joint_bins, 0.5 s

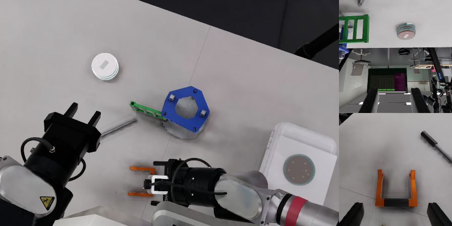R joints -50 -36 89 -85 81 -19 10, 138 39 46, -20 72 -66, 96 28 1, 87. L joints -45 70 -109 -136 -47 89 149, 232 240 204, 83 -2 -56, 2 100 -1, 42. Camera 165 19 1067, 15 5 -99, 33 -94 0

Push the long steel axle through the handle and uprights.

127 132 130 133 130 129 130 255 128 128 128 128 128 128 128 122
